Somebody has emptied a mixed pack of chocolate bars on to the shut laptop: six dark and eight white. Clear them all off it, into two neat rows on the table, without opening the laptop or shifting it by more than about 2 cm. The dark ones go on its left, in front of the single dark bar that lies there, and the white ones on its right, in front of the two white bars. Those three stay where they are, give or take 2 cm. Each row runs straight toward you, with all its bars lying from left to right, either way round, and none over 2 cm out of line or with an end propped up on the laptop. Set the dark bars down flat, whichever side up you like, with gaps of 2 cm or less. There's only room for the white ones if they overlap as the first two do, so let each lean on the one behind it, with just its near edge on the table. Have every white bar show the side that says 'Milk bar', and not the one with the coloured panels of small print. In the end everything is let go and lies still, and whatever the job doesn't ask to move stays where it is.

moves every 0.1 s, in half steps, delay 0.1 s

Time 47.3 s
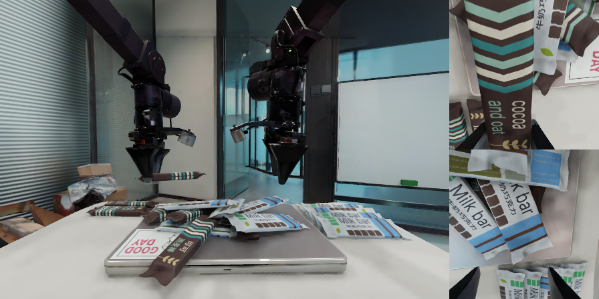C503 R522522352494600506506495600057 L458528359506599489498489401034

R377478497477506507500 L375516503515502508490
R380490495477506505500 L381530501513500508490
R386500494477506503500 L389542502513502508490
R423512490482504502500 L425540505509502505490
R458520485486504500500 L459532507508504503490
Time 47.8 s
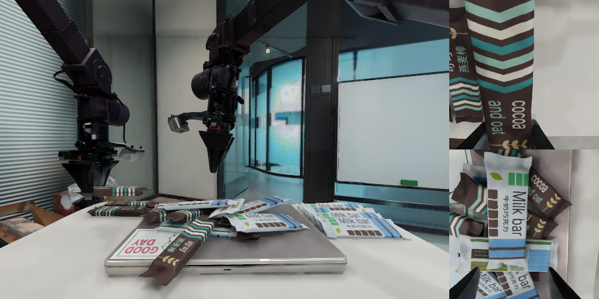C503 R494521353489599493508508599057 L431536358501600496500496400034

R485510490492502499500 L487516508506504501490
R497502496 L494508503
R501498494 L498502502
R499500496
R499500496
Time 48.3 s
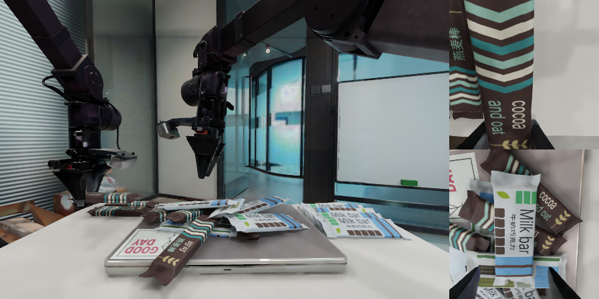C503 R492523353490599491509510599057 L430537359501600498498498400034

R498496498
R499498496
hold
hold
hold
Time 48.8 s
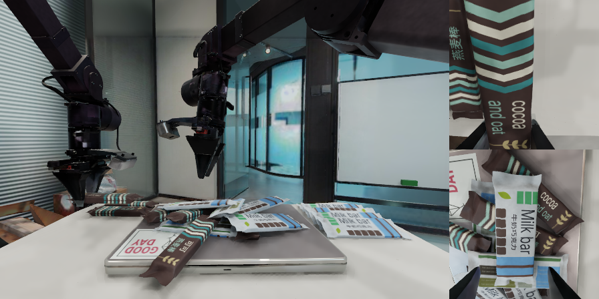C503 R492523353490599490509511599057 L430538359500600498498498400034

R496522498498502502505 L499518508
R492542497496502503505 L500532516
R490546501 L500534520
R491524505 L500516516
R494518503 L501512510502502500490
R492520501502502502500 L501516504
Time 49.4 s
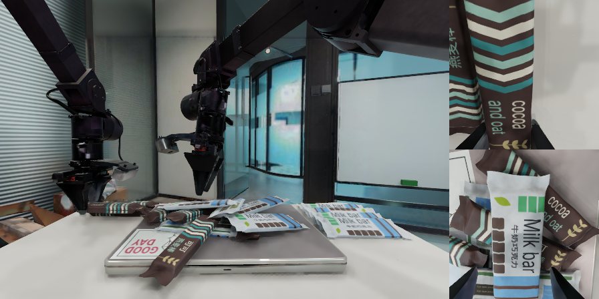C503 R491532351489599487510514599061 L429544361500600498498498400034

R492520499 L500518502
R492514501 L500514502
R494512501500500504500 L500512502
R496512501 L502512502
R496514501 L502514500
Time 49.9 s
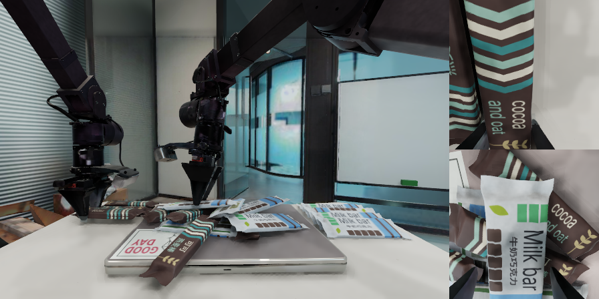C503 R490536351488598487510515598061 L429548361500600498497498400034

R498516502 L500514500
R498512502 L500508500
R498508502
R498504502
hold
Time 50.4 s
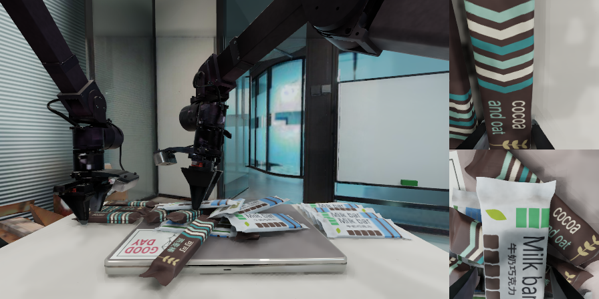C503 R490537351487598487510514598061 L429549361500600498497498400034

hold
hold
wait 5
R500500500500500500460 L500500500500500500514
R500500500500500500460 L500500500500500500506
R500500500500500500460
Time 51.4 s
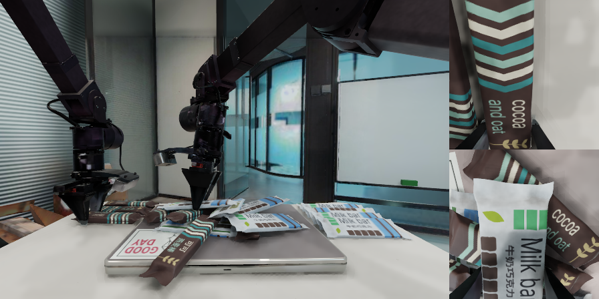C503 R490537351487598487510514598050 L429549361500600498497498400041

R500500500500500500460
R500500500500500500460
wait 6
R502482502 L500484500
R501464504 L500470500
R541442497506500501490 L523438497500486500500
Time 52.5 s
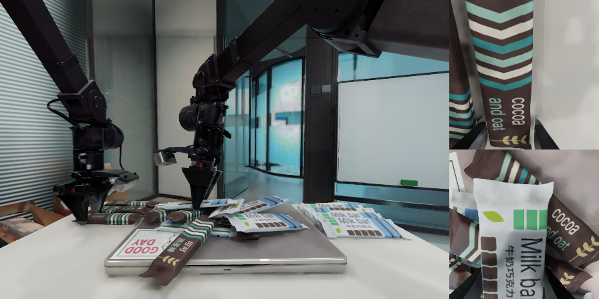C503 R490534350487598487510514598049 L430546361500600497498497400040

R580432486512498501490 L545412498502470500500
R617442486522496503490 L586424489504452500500
R630458492532494506490 L611448480504438500500
R639478485532494504490 L624464475504428500500
R637482485534492504490 L621466481506424503500
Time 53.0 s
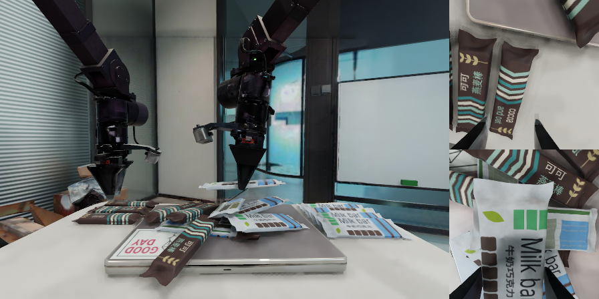C503 R521525342486599499509502600049 L453533358499600500536501407040

R635484487536490504490 L617466484506426503500
R637486487536490504490 L613470484504432500500
R637494483534490504490 L579484484502450502500
R637502483532490504490 L548490490502466502500
R619532485528490503490 L517494496500482502500
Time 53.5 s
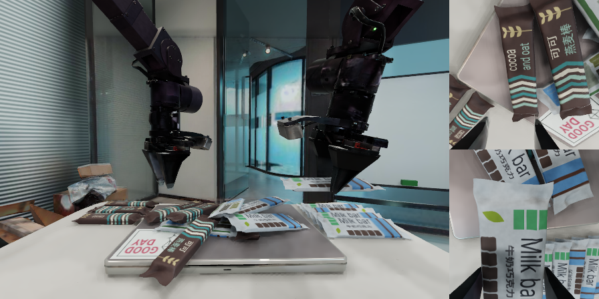C503 R552525335482597519506482598049 L474528354498600503566503425040

R604560487526490501490 L502496502502490502500
R563556496520490500490
R533538508518492500490 L498498504
R508514515514494502490
R503504508506496501490
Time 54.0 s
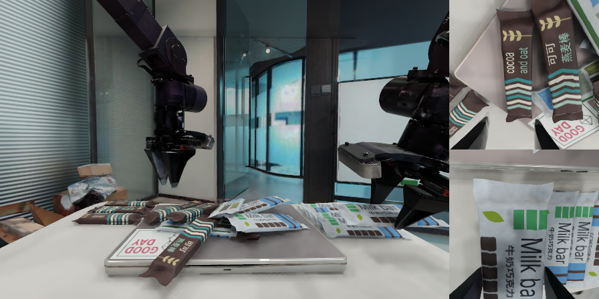C503 R567536332480594529502471596049 L474528355497600503569504428040

R499496508
R501498506
R501498506
R501498506
R501498504
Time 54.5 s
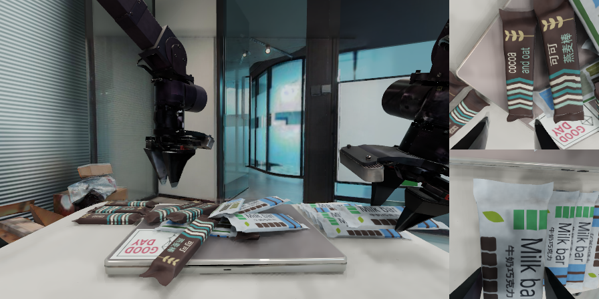C503 R567536332480593530501470595049 L474528355497600503570504428040

R500498504
hold
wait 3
R502512518 L502526498498500500507
R504522533502502500490 L502548496496500500507
R505524539 L503556494
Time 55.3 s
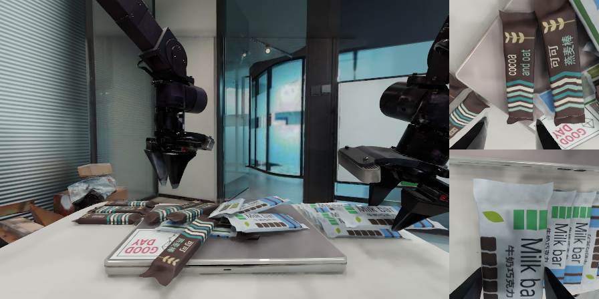C503 R567538336479593530501470595049 L474532355497600503570504428045

R505514525 L502534496
R502514514 L502524500
R499520506 L502526500
R499520506500502498490 L500530498498500498500
R499516506 L500526498
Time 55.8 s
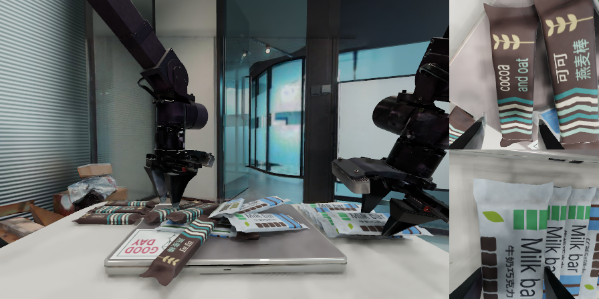C503 R567542340480593531501468595049 L474539354496600502570504428046

R500516504 L502520498
R502514502 L502518498
R504514502 L502520498
R504514502 L502520496
R504512500 L500516496
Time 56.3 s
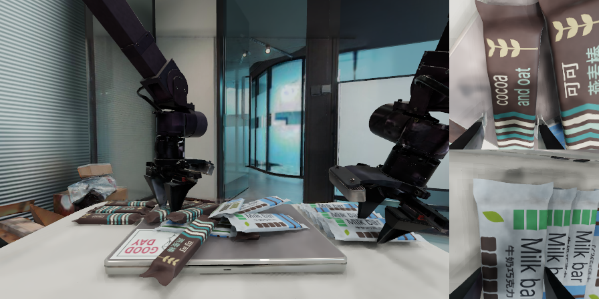C503 R567546341480593531501468595049 L474543355497600502570504429046

R504506500 L500510496
R504504499 L502506498
R504502499 L502506498
R502502496 L502506496
R502502496 L502506498
R504502497 L502506498
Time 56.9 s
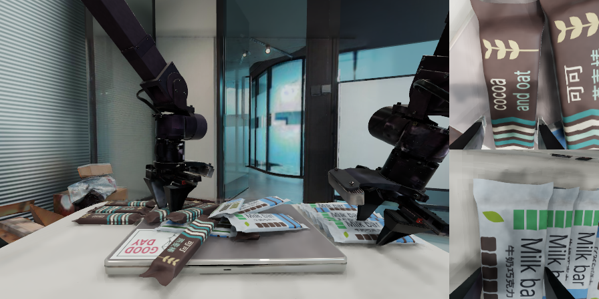C503 R567546341480593532501468595049 L474543355497600502570504429046

R504502499 L502504498
L502504498
L502504498
L502504498
L502504498
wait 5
R500500498500500500514 L502502498498500498460
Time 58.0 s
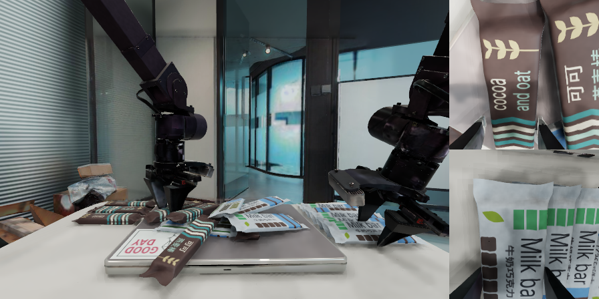C503 R567546341481593532502468595050 L475544354498600501570502429040

R500500498500500500508 L502502498498500498460
R500500500500500500505 L496502501500500502468
L494502501502500502468
L494502501502500502468
L496502501
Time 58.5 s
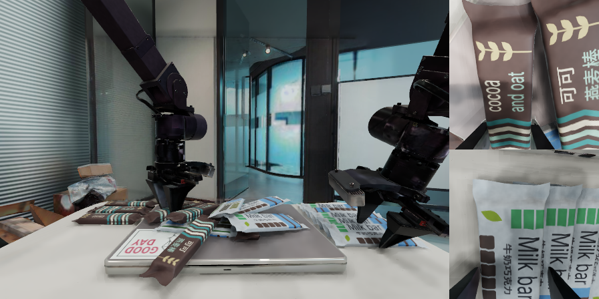C503 R567546341481593532502468595057 L475544354499600501570501429034

L496502501
L496502501
R503484494 L496502501
R505468489 L496502501
R508428483491496521500 L496486501
R509398479483492542500 L496470501
R502384486474488561500 L482432498500516504490
